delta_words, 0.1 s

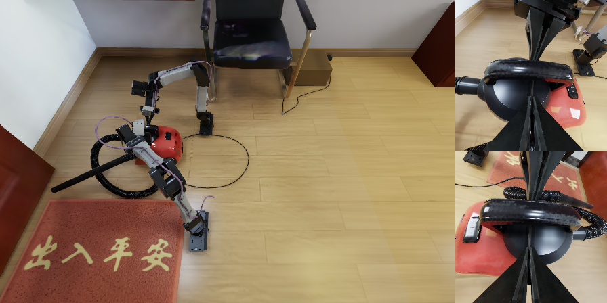R -435 918 830, -15 68 -71, -96 -29 -7, 3. L -431 907 734, -7 60 80, 100 -1 9, 4. Camera 1146, 0 82 57, 100 0 0

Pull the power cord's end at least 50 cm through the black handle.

R right 0 tipaway 0 close 3 L right 0 close 4
